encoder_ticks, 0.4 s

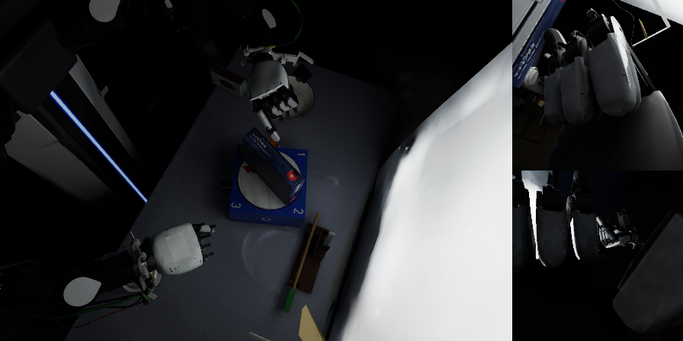R joints -23 -29 42 -60 22 7, 338 -140 189, -41 62 -67, -79 -61 -8, 94, tips 39 132 73, 43 8 80, 26 77 10, 41 75 -2, 54 74 -18. L joints 33 -29 52 44 -55 44, 412 192 247, 3 -47 -88, 38 -81 45, 73, tips 36 -118 78, 37 -20 82, 23 -72 14, 36 -75 1, 53 -72 -12. Camera 560 -223 948, -18 37 -91, 90 44 0
1784,1715,2530,1360,2295,2124,94,39,132,73,43,8,80,26,77,10,41,75,-2,54,74,-18,2425,1715,2645,2545,1425,2545,73,36,-118,78,37,-20,82,23,-72,14,36,-75,1,53,-72,-12

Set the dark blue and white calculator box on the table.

1784,1715,2530,1360,2295,2124,94,39,132,73,43,8,80,26,77,10,41,75,-2,54,74,-18,2276,1616,2787,2815,1324,2392,70,36,-118,78,37,-20,82,23,-72,14,36,-75,1,53,-72,-12
